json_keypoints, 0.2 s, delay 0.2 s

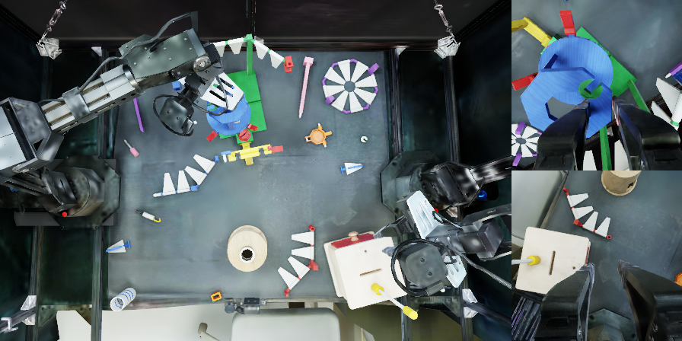R -109 -246 300, -23 48 -85, 90 44 0, 24. L 209 82 208, 0 1 -100, 56 83 1, 21. Camera -20 6 857, 9 -2 -100, -1 -100 2
{"right": {"points": [-81.7, -302.7, 401.5, -128.9, -255.2, 299.6, -89.4, -236.1, 299.6]}, "left": {"points": [208.8, 80.1, 328.0, 220.9, 98.8, 208.3, 197.8, 64.4, 207.8]}}

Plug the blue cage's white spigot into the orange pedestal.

{"right": {"points": [-81.5, -302.5, 401.4, -128.8, -255.1, 299.5, -89.0, -235.8, 299.6]}, "left": {"points": [220.0, 66.5, 307.1, 226.5, 74.3, 187.2, 215.3, 57.8, 187.1]}}
